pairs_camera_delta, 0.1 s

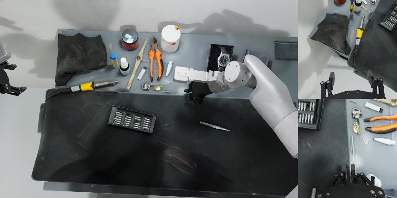R 131 -20 1200, -50 19 84, 6 -97 25, 10. L -391 -62 1058, 51 -5 86, 47 86 -23, 70. Camera 1208, 0 -26 -97

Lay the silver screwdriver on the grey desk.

R: position x=+23 y=+23 z=-2 rotation rx=-0.5 ry=+0.5 rz=+2.4 grip=+1 | L: position x=+0 y=+0 z=+0 grip=+1
